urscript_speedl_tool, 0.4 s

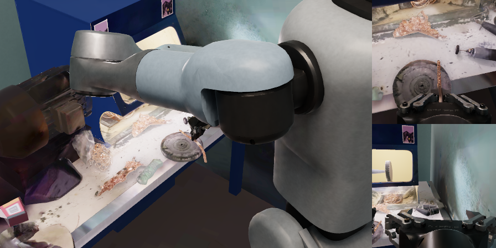R 240 707 1131, -60 27 76, 78 0 62, 104. L 23 851 1076, -25 91 33, 80 0 60, 7. Camera 877, 0 60 80, 100 0 0

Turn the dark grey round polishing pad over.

speedl(in_tool([-0.046, -0.072, 0.012, 0.10, 0.14, -0.55]), a=5) # right
rq_move(24) # right
speedl(in_tool([0.024, -0.022, -0.064, 0.00, 0.00, 0.00]), a=5) # left
rq_move(255) # left
